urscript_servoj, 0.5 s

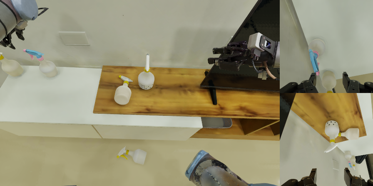R joints 47 -110 117 -83 -31 -105, 472 -291 796, 49 72 -49, -82 57 0, 55. L joints 86 -77 82 -103 -73 288, 632 526 739, 15 30 -94, -94 34 -4, 55. Camera 74 9 1187, 53 -4 -85, -4 -100 2
servoj([0.8274, -1.9240, 2.0378, -1.4499, -0.5410, -1.8303]) # right
rq_move(94) # right
servoj([1.5065, -1.3468, 1.4332, -1.7953, -1.2654, 5.0208]) # left
rq_move(95) # left

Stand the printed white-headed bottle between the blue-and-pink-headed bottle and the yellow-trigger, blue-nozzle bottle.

servoj([0.5773, -1.8752, 1.6784, -0.7956, -0.6383, -2.2462]) # right
rq_move(96) # left
